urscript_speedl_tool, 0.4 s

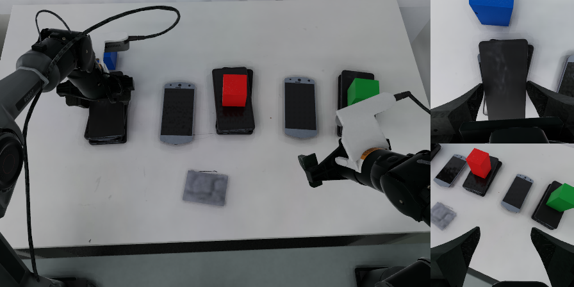R 204 613 247, -22 83 52, 92 -1 39, 93. L -229 685 394, -2 99 13, 99 0 11, 81. Camera 728, 1 92 40, 100 -1 0

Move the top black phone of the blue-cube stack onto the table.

speedl(in_tool([0.000, 0.000, 0.000, 0.00, 0.00, 0.00]), a=5) # right
rq_move(0) # right
speedl(in_tool([-0.003, 0.000, 0.006, 0.02, -0.01, 0.02]), a=5) # left
rq_move(81) # left
